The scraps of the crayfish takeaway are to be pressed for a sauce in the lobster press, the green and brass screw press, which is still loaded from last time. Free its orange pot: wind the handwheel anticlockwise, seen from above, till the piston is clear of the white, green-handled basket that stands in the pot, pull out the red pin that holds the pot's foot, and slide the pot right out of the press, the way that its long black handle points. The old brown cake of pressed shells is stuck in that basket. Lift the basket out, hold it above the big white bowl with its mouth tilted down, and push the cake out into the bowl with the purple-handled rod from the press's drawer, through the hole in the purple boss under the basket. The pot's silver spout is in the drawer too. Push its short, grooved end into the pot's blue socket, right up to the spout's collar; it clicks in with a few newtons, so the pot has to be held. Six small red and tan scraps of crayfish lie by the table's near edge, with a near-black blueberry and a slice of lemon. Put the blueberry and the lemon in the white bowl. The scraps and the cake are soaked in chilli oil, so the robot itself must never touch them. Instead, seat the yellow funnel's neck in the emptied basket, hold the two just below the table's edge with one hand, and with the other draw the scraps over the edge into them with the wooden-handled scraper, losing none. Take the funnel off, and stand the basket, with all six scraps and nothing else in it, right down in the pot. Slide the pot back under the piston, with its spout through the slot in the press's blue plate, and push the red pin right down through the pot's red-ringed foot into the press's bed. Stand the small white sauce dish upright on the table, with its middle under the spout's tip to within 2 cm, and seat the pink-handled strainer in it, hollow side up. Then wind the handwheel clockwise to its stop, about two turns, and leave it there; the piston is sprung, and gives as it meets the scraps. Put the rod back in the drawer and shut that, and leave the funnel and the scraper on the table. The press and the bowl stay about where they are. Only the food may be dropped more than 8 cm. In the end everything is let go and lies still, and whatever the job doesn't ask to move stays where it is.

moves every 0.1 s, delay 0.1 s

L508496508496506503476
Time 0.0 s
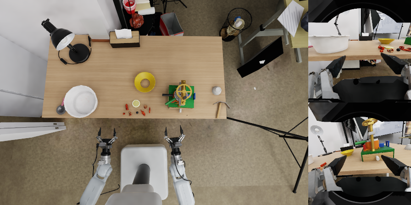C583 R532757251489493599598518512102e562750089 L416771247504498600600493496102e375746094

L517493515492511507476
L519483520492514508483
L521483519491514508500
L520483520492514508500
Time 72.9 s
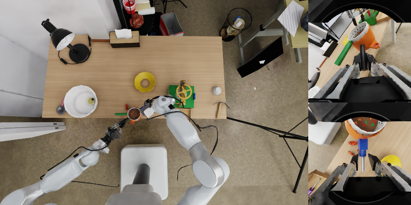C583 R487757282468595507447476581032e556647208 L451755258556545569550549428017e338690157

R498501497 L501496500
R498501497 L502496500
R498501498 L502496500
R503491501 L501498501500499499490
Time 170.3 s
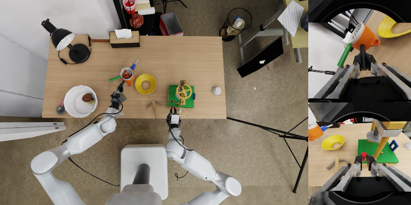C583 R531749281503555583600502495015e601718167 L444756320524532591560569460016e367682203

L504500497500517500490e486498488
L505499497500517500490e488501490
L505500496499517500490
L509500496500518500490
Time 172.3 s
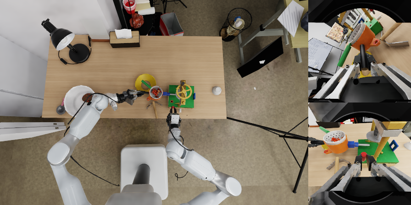C583 R531749281503555583600502495015e601718167 L486755305590533527495569428016e381693211

L514502499e503511500
L516501498e504513500
L514499498
L512499498
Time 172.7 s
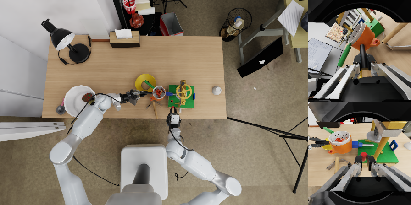C583 R531749281503555583600502495015e601718167 L491756305590534527496569428016e383696212

L510500498
L509501498
L509501498e502510499
L510500498e502512499
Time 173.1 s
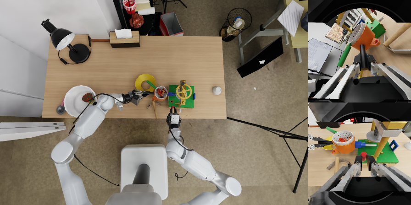C583 R531749281503555583600502495015e601718167 L494756305590534527495570428016e384697212

L507499498
L504499499
hold
hold
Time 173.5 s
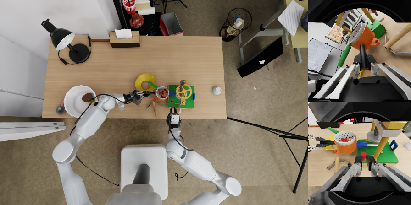C583 R531749281503555583600502495015e601718167 L496756305590533527496569428016e384699212

hold
hold
hold
hold
hold
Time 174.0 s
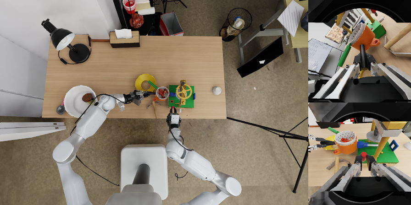C583 R531749281503555583600502495015e601718167 L496756304591533527496569428016e385699212

hold
L507502497
L514505495500500499490
L520506494
L521507495
L522504497e512511503
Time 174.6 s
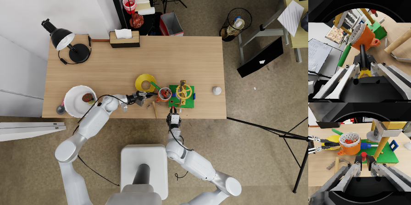C583 R531749281503555583600502495015e601718167 L502758303591532526497569428016e387701213

L523503499e513512503
L526500498
L528501498
L525501499
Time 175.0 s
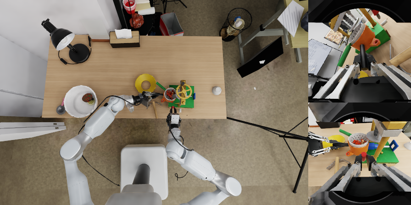C583 R531749281503555583600502495015e601718167 L512758302591532527497569428016e392704214

L520500499
L515500500
L509500500e506506500
L507500500e505507500
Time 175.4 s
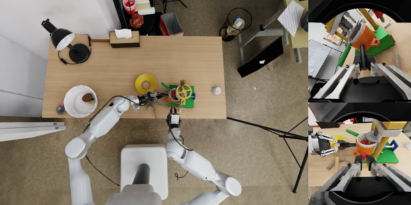C583 R531749281503555583600502495015e601718167 L519758302591533526496569428016e397705216

L507500501
L509500500
L508501499
L507501500
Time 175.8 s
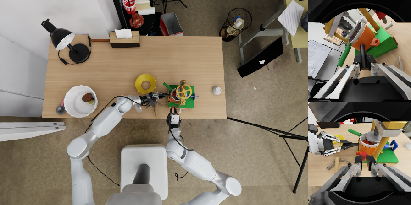C583 R531749281503555583600502495015e601718167 L522758302591532526497569428016e399706216

L507500501
L506500500
L503500500
hold
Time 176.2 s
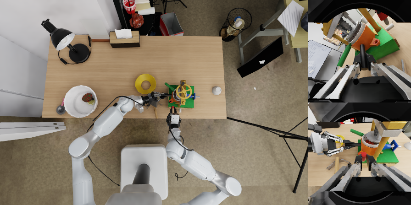C583 R531749281503555583600502495015e601718167 L524758302591532527497569428016e400706216

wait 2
L503500500
L506500500
L508500499
L507500500
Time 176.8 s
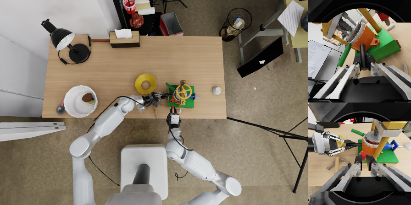C583 R531749281503555583600502495015e601718167 L526758302591532527497569428016e401706217

L507501500
L507501500
L500500500
L500500500
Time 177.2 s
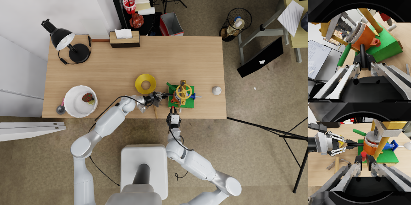C583 R531749281503555583600502495015e601719167 L527759302591532527497569428016e403706217

L500500499
hold
R501500511
R501501519 L500501499
R501500519
R501501516
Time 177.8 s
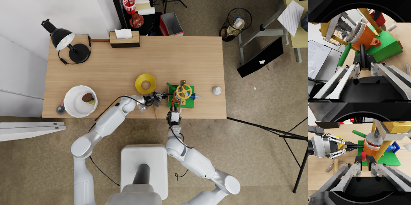C583 R531749285503556583600502495015e600719169 L527759302591532527497569428016e403707217

R501501514
R501501513
R500501511
R499501509
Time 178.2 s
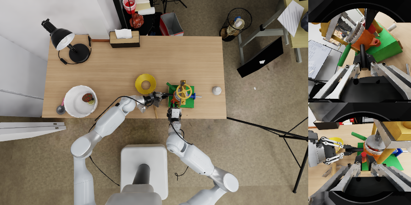C583 R532750290503556583600502495015e598720171 L527759302591532527497569428016e402707217

R499500507e500494505
R499502505e501493504
R500505504
R501507503
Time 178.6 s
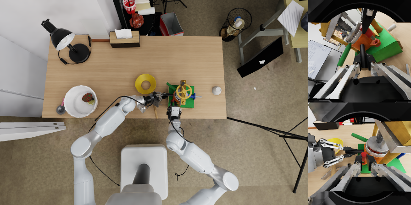C583 R532751292503555583600502495015e598719173 L527759302591532527497569428016e402707217

R500504502
R499503501
R498502500
R499502500
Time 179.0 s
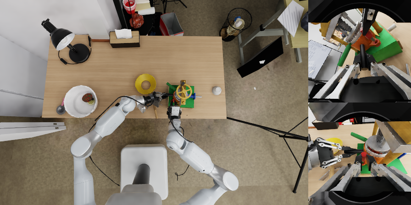C583 R532751293503555583600502495015e598719173 L527759302591532527497569428016e402707217

R499502500
R498502500
hold
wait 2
R500503500
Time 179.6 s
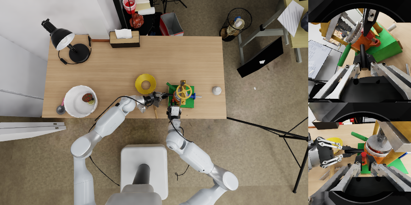C583 R532752293503555583600502495015e598719173 L527759302591532527497569428016e402707217

R500506500
R500507500
R499507500
R499507500
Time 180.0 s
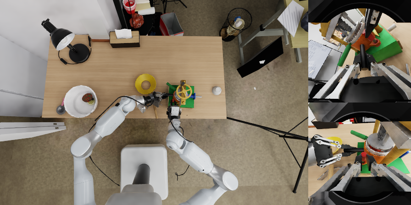C583 R532754293503555583600502495015e598720173 L527759302591532527497569428016e402707217

R499507500
R500508500
R500508500
R500507500
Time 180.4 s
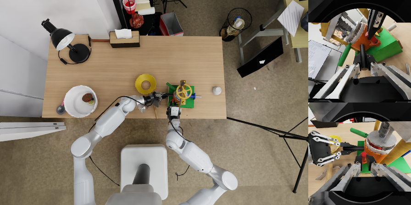C583 R532756293503555583600502495015e598720172 L527759302591532527497569428016e402707217

R500507500
R499507500
R499506499
R500500500
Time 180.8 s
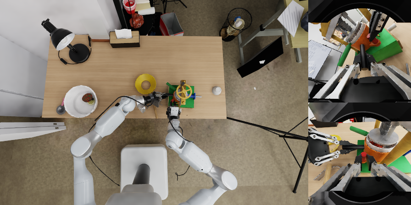C583 R532758293503555584600502495016e598721172 L527759302591532527497569428016e402707217

R500500500500500500490
hold
hold
hold
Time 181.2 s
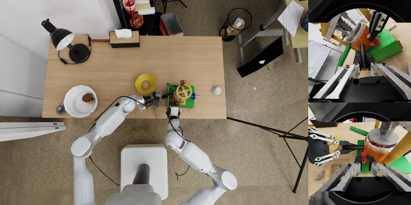C583 R532758293503555584600502495016e598721172 L527759302591532527497569428016e402707217

hold
R500501500500500500514 L500500500500500500518
R500501500500500500514 L500500500500500500518
R500500500500500500512 L500500500500500500515
L498500502500499500505
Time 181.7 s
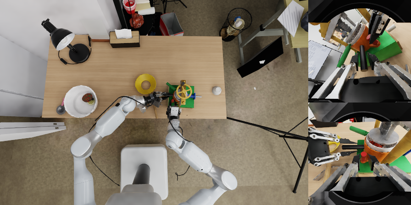C583 R532758293503555584600502495028e598721172 L528759302591532526496569428032e403707217

L498500502
L498500502
L499500502
R499492487 L486495497
R499484474 L473491493
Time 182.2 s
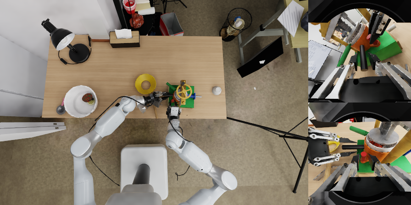C583 R532757291503555584600502495028e598720171 L526758301591532527497569428032e400706216

R499485478 L476491495
R510491481500504502540 L480490492
R524496478500509503540 L477489488500501499500
R523496481501508503540 L476491493
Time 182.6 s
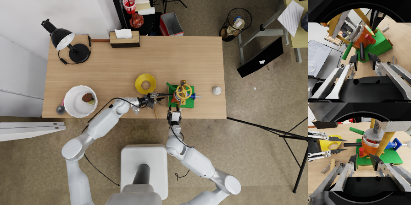C583 R536753282507555583599504489058e602717166 L515755299591532527497569428032e390704213

R523500483500508503531 L479492491498500496540
R530502484500510504520 L480491488496500492540
R534503483500511504510 L474494488496499492540e474513483
R524503488500508503500 L482497491497499495526e482511487
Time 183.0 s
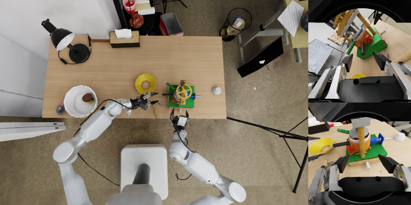C583 R547753276515555582597510476089e605713159 L505751295593526527504566425074e381705209

R524503491500506502500 L482494490496499492514
R531504490500507502500 L478491487495499489505
R537504490501508501500e508488479 L470496487494498489500
R535505496501505500500e506488480 L471495485494498489500
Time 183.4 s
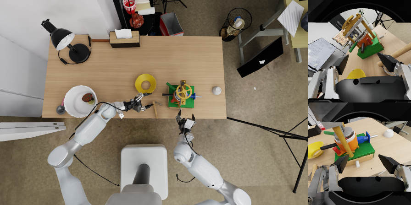C583 R559755273521555581593513467089e609708152 L496748292595515528514560421087e373709202

R536506501501503498500 L471493484494498488500
R537506503502503497500 L473494486495498489500e481518475
R534506509502499495500 L474495487495498490500e483520475
R533508514501496493500 L473492487494498488500
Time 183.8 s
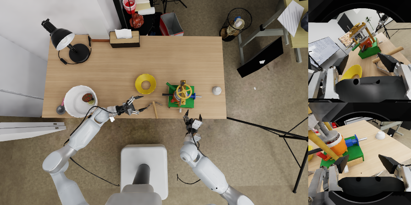C583 R571756275524551582594511467089e611703146 L485746286595502530525550417087e365714193

R537509516502495492500 L471491487494498488500
R536510518502494492500 L472494486495498489500
R536511519501494491500 L474494486495498490500e488515475
R534510521502493491500 L475495487495498490500e490518474
